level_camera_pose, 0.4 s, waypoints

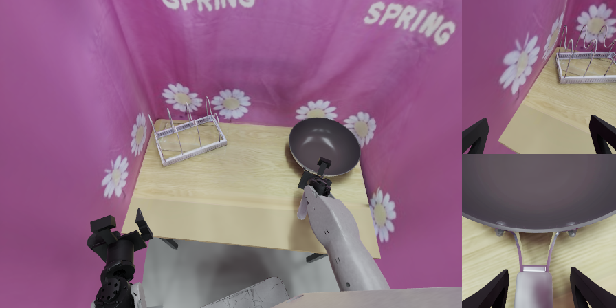R 331 848 399, 27 78 57, 90 1 -44, 55. L -295 616 176, -32 37 87, 94 -1 35, 89. Base. Head -20 58. Camera 946, 0 85 53, 100 0 0
R583712350527578557590501456055 L426654294468537587594499535089 B500500500 E500500

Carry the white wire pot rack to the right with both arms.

R579703345528578556590500456055 L428657303468537587594499535083
